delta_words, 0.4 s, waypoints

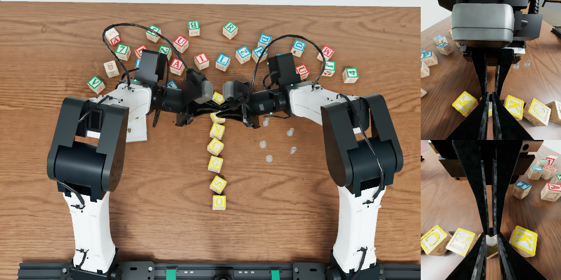R 40 832 374, -90 43 -2, -2 1 100, 16. L 24 809 374, 91 41 2, 3 -4 -100, 7. Camera 877, 2 94 34, 100 -2 0

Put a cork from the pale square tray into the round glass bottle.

R tipaway 0 close 4 L down 1 tipaway 0 open 15
